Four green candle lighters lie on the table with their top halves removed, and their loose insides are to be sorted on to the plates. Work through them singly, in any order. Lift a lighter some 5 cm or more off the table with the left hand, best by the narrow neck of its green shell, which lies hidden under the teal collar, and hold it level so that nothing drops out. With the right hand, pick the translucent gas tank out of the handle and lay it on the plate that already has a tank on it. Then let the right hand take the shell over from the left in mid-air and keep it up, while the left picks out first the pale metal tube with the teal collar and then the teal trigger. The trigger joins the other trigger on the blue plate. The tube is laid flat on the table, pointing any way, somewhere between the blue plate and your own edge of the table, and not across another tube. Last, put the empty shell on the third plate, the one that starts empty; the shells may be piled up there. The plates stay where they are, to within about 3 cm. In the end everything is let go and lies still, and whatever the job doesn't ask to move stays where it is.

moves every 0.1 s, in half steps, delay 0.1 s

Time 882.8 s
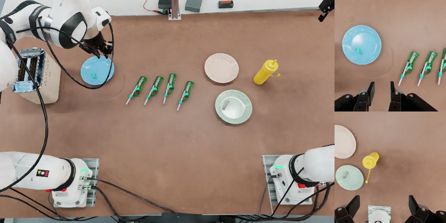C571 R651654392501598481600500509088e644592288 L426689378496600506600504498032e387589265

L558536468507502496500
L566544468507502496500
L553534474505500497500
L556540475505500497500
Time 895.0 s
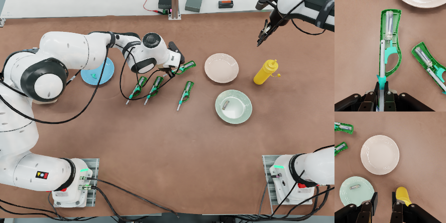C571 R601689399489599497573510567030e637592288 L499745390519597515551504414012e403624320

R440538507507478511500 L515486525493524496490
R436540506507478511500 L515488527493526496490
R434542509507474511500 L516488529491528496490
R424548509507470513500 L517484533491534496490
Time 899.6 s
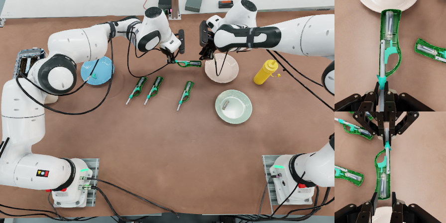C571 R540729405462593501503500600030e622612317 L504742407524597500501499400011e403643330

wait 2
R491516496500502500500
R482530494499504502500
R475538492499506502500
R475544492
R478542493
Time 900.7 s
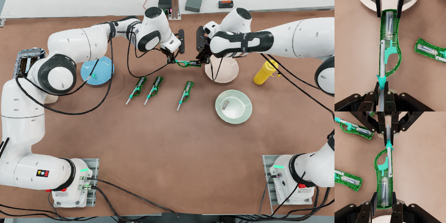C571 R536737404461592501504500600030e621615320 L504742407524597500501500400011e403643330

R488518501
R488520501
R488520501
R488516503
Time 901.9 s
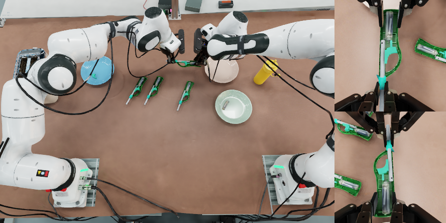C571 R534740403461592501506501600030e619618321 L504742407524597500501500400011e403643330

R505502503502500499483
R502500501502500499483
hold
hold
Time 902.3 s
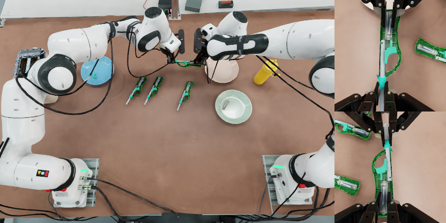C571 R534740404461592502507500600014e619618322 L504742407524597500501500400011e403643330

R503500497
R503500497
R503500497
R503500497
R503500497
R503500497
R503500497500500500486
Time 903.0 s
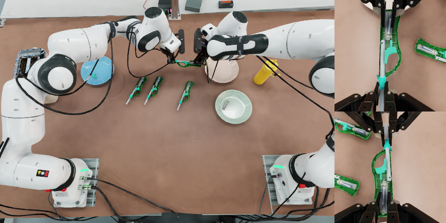C571 R534740404461592503506500600014e619618322 L504742407524597500501500400011e403643330

R503500497500500500486
R503500495498500501486
R501500496498500501495
R501498498
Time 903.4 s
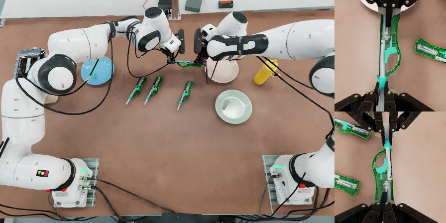C571 R534740404461592502506500600000e619618322 L504742407524597500501500400012e403643330

hold
hold
R499496498
R499496498
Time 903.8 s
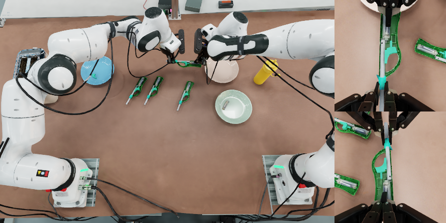C571 R534740404461592502507500600000e619618322 L504742407524597500501500400012e403643330

R499498498
hold
hold
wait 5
R500494500
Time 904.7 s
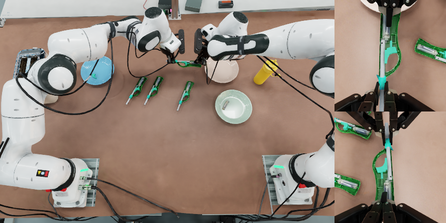C571 R534740404461592502506501600000e619618322 L504742407524597500501500400012e403643330

R498490501
R500488506501498504523
R499486511502496508523
R500488515501494510523
R499492513500494508511
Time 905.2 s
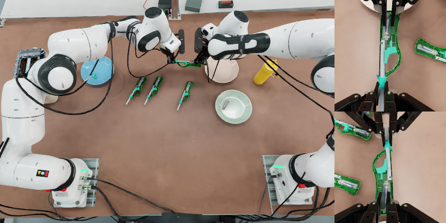C571 R535739404460592502506500600017e620617322 L504742407524597500501500400011e403643330

R498496509500496506500
R493498504500498506500
R488500503
R486500502
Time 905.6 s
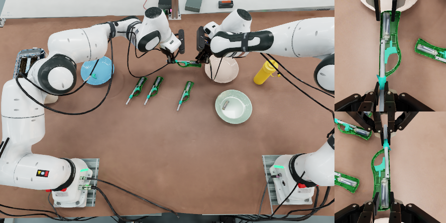C571 R536738405459591501504500600023e622617322 L504742407524597500501500400011e403643330

R488500503
R491502504
R493502506
R495502505
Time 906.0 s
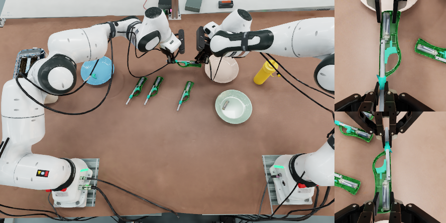C571 R535738405457590501504501600023e622617322 L504742407524597500501500400011e403643330

R495502505
R495504505
R497504505
R497504503
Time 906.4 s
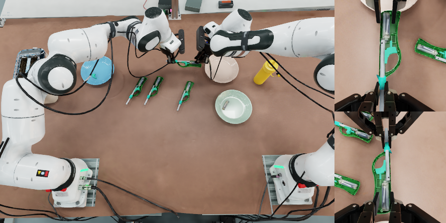C571 R535738405457590501504501600023e622618323 L504742407524597500501500400011e403643330

hold
hold
hold
hold
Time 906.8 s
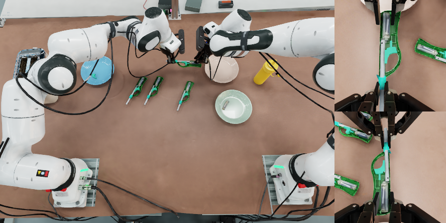C571 R534738406456590501504501600023e622618323 L504742407524597500501500400011e403643330

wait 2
R502506499501498496500
R501512498500496494500
R501516498500494492500
R504520499500494492500
R506522500502496491500
R509518502500496494500
R509514504500498494500
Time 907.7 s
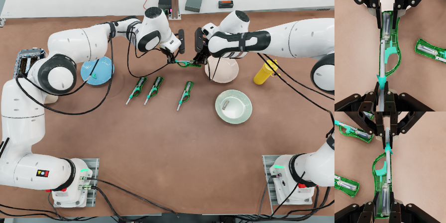C571 R533740405457590500503501600023e621619323 L504742407524597500501500400011e403643330

R510508506502498493500
R510506506502498493500
R510506506502498493500
R509506504502498493500
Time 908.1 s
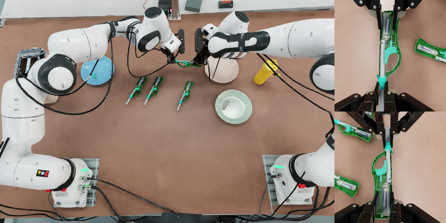C571 R533741405457590500502501600023e621620324 L504742407524597500501500400011e403643330

R507504502500498494490
R504504501499500496490
R502502499499502498490
hold
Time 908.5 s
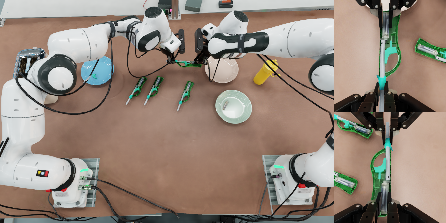C571 R534741406459591501501499600014e620620324 L504742407524597500501500400011e403643330

hold
hold
hold
hold
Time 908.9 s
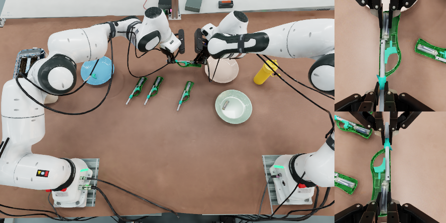C571 R534741406459591501502500600014e620620324 L504742407524597500501500400011e403643330

hold
hold
R501500498500500500486
R501500498500500500486
R501500498500500500486
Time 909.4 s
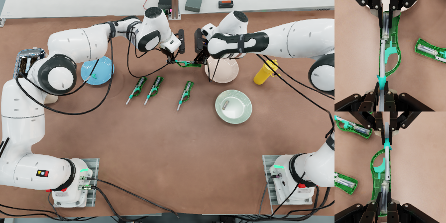C571 R534741406459591501502500600013e620619323 L504742407524597500501500400011e403643330

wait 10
R507486496
R513474493
R529458478
R544442464
R558436444
R571438430 L496502501
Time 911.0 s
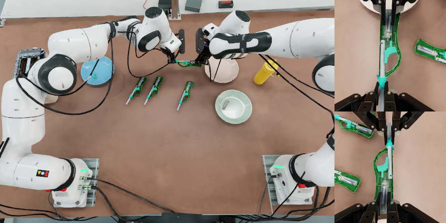C571 R537738403460592501502500600013e622615320 L505742407524597500501500400011e403643330

R570446426498502501490 L494502502
R568456420501502502490 L494502502
R565464417501504502490 L496502501
R564470413502504501490
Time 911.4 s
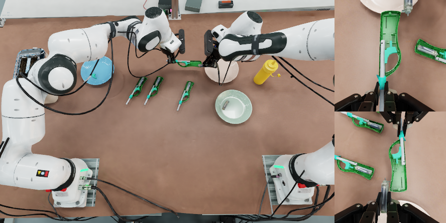C571 R546733394461592500503501600013e627607313 L504742407524597500501500400011e403643330

R552474431
R552478431502504501490
R554480430502504501490
R559484425502506501490
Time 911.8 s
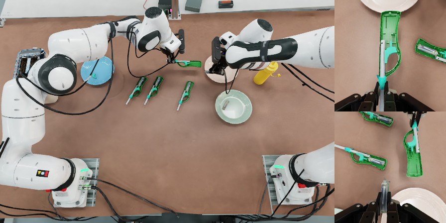C571 R554732384462592500506502600013e630601305 L504742407524597500501500400011e403643330

R550484439504504501490
R554486436504504501490
R553488433504504501490
R559492427504504501490
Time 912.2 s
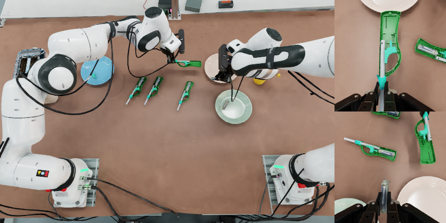C571 R561733374462593501508502600013e631596297 L504742407524597500501500400011e403643330

R551492441506504500490
R553496441506504500490
R552500439506504500490
R555506432504504501490
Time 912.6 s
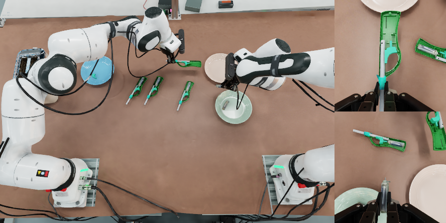C571 R568734364462593502511502599013e632593289 L504742407524597500501500400011e403643330

R546504447506504500490
R546510447506504500490
R546516447506504500490
R548524440504504501490
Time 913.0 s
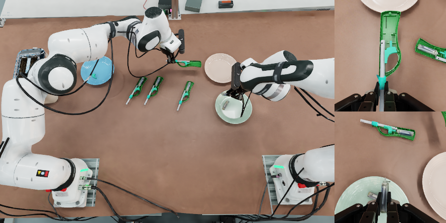C571 R575739353463593503514502599013e631591284 L504742407524597500501500400011e403643330

R540516454504504499490
R535526458506502498490
R529534459506502500490
R523536463507500502490
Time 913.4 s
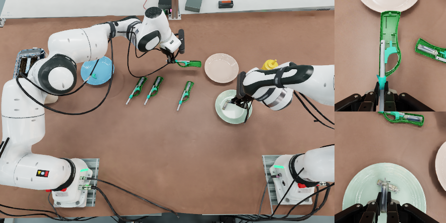C571 R582744346464593504516502599013e631591283 L504742407524597500501500400011e403643330

R519550468
R513562478
R503562489
R496558499
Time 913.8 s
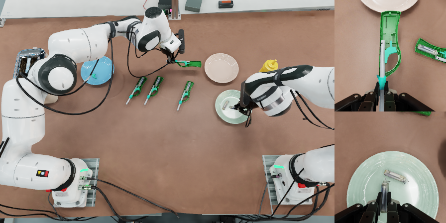C571 R587751339464593506516500599013e630592287 L504742407524597500501500400011e403643330

R484540510
R482524517
R484510519502502501514
R487502520503502503508
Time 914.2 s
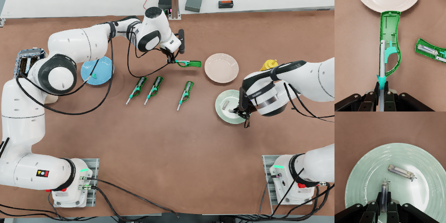C571 R587756338464593504515501599013e630595294 L504742407524597500501500400011e403643330

R488498518503502503508
R490498517
R491498513
R494502508
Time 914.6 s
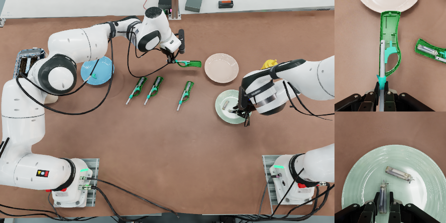C571 R586756340464593506516500599021e630596295 L504742407524597500501500400011e403643330

R497504503
R498504499
hold
hold
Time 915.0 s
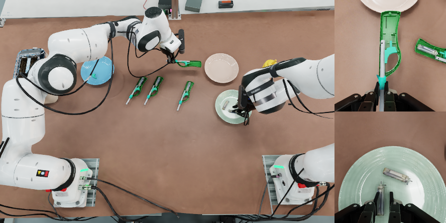C571 R585756340463593506516500599021e630596296 L504742407524597500501499400011e403643330

hold
hold
R497478505
R496458509
R485432531500500500540
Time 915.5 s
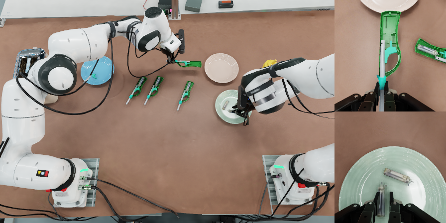C571 R585756341463593505516501599021e630595295 L504742407524597500501499400011e403643330

R477410545502500501540
R472406553503500503540
R473414557503498503528
R471426557501498504516
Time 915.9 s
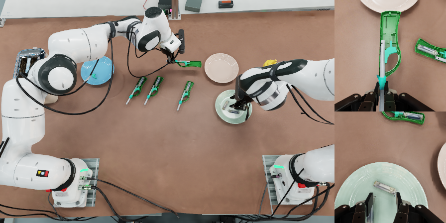C571 R579747349462592506515500599052e630593290 L504742407524597500501499400011e403643330

R467442564499498504500
R462454568497498505500
R461460572497498505500
R458468575496498507500
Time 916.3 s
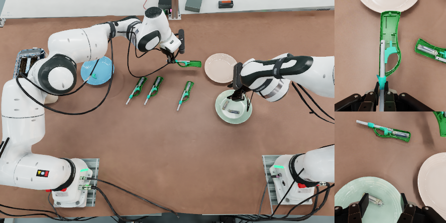C571 R574738359459591507514498599062e631592287 L504742407524597500501499400011e403643330

R454476576496496507500
R452484579493496506500
R451490581493496506500
R447492582493498506500
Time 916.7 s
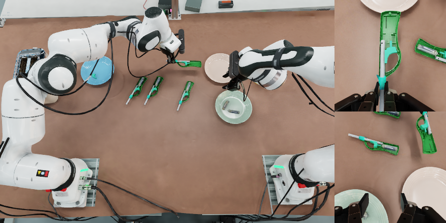C571 R566732372455589507511498599062e632594293 L504742407524597500501499400011e403643330

R445492583495498505500
R443494581495498505500
R440496580495496505500
R438496578495496505500
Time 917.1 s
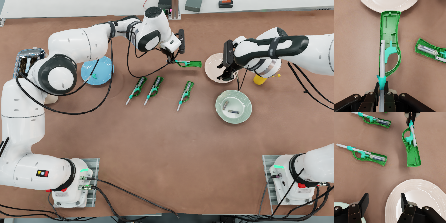C571 R560731383452588507510498599062e631598301 L504742407524597500501499400011e403643330

R435500577495496505500
R438502572495496505500
R444504562495498503500
R452506552
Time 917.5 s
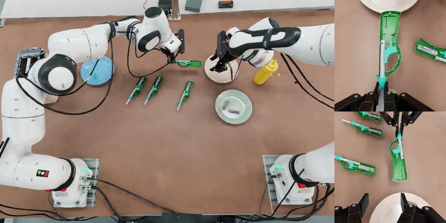C571 R552730394449586506508498600062e630603309 L504742407524597500501499400011e403643330

R467504533
R471504524496498499500
R473504517
R474504513496498499500
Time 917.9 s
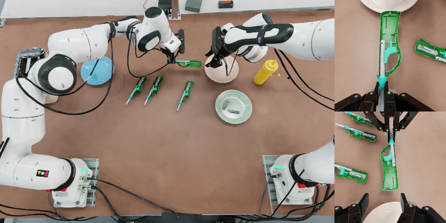C571 R546732401448585505508499600062e628608315 L504742407524597500501499400011e403643330

R476504512
R478506510
R480506509496498499500
R480504509
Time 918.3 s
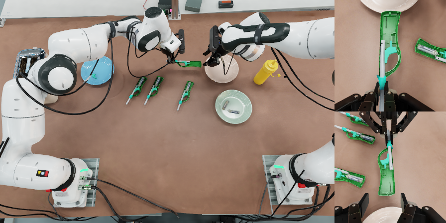C571 R544732403447585505507499600062e627610317 L504742407524597500501499400011e403643330

R480504509
R485500506
R490498503
R494498500
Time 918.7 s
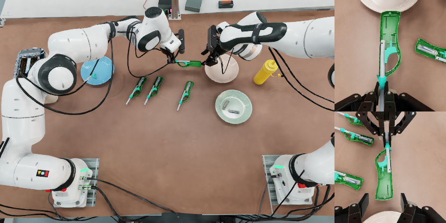C571 R542734404446584504507499600062e627612319 L504742407524597500501499400011e403643330

R495496497
R497496497
R497496497
R498496499
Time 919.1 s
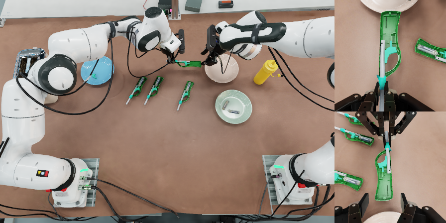C571 R541733404447585503506500600062e627612319 L504742407524597500501499400011e403643330

hold
hold
hold
hold
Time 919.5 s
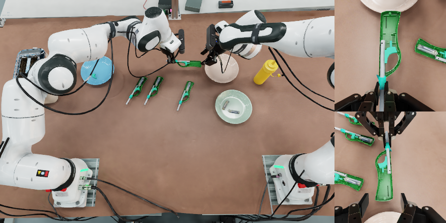C571 R541733404448585503506501600062e626612319 L504742407524597500501499400011e403643330

R485516498501502502500
R475530498
R469536500
R466540505
R469536508
R473528509
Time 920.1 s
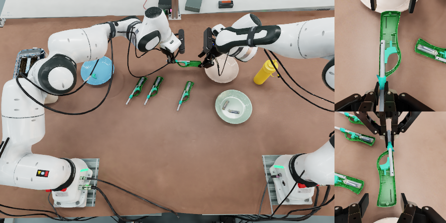C571 R538738403447585502506502600062e625615321 L504742407524597500501499400011e403643330

R480522509
R486514510
R488514509
R488514509
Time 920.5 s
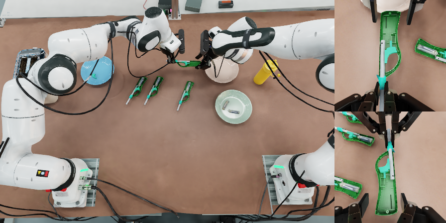C571 R535741403447585502506502600062e623618323 L504742407524597500501499400011e403643330

R488516509
R487514507
R492510508
R494506508
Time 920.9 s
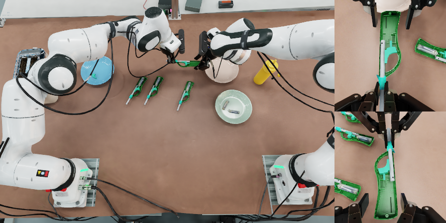C571 R533743403447585502506502600062e622619324 L504742407524597500501499400011e403643330

R498502509
R498500509
R500500508
R500502506
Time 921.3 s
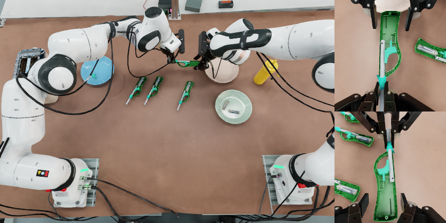C571 R533743403447585502507502600062e622620324 L504742407524597500501500400011e403643330

R499502504
hold
R498502501501502502476
R500500500501502502476
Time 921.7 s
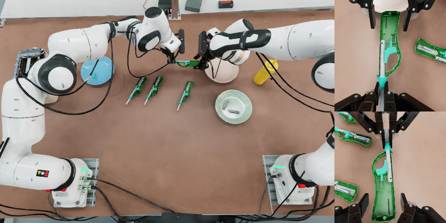C571 R533744404447585503507501600062e622620325 L504742407524597500501500400011e403643330

R499500498500500500476
R499498498500500500491
hold
hold
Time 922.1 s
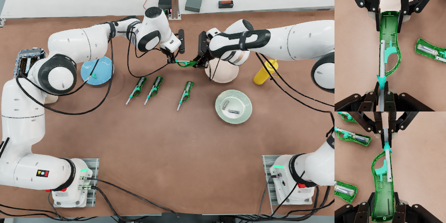C571 R533744404447585504508500600038e622620325 L504742407524597500501500400011e403643330

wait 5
R501498498500500500462
R501498498500500500462
R501498498500500500462
hold
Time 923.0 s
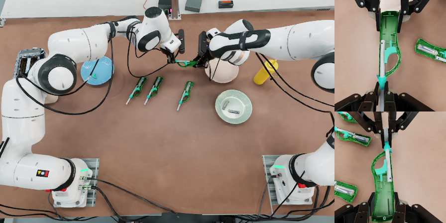C571 R533744404447585504508500600038e622620325 L504742407524597500501500400011e403643330

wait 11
L500500500500500500519
L500500500500500500519
L500500500500500500519
L498500501500500500511
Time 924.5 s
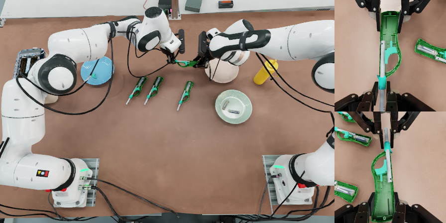C571 R533744404447585504508500600038e622620324 L504742407524597500501500400024e403643330

R505502503
R505502505
R505502505
R503502503
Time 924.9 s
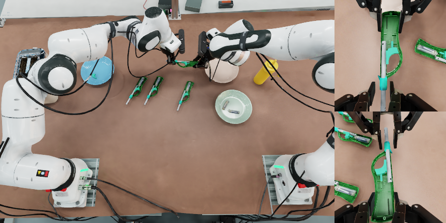C571 R533743404447585504508500600038e622620324 L504742407524597500501500400030e403643330

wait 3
L492498500501500502500
L485498500501498504500
L481496499502498506500
L479496497502498506500
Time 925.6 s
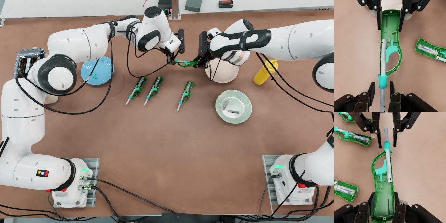C571 R533743404447585504508500600038e622620324 L503742407524597500501500400030e403643330

L476494494500498508500
L471492493501498510500
L471490491501498510500
L475488492503498510500
